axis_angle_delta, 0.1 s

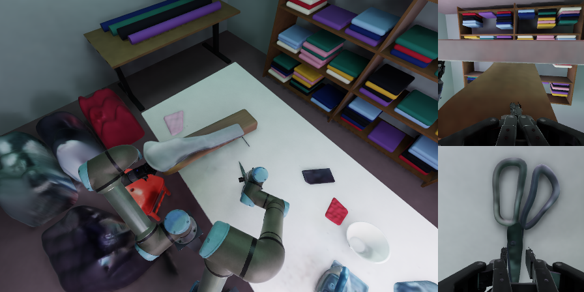R 474 251 46, 12 32 -94, -93 36 0, 28. L 87 662 60, 98 -13 16, 14 99 0, 0. Camera 49 -59 1225, 30 44 -85, 82 -57 0

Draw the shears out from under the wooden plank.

right position: 0.1 0.1 0.2; rotation: 0.44 -0.89 0.09 0.1; gripper: 2.8
left position: 0.0 0.0 0.3; rotation: 0.81 -0.10 -0.58 0.3; gripper: 0.0
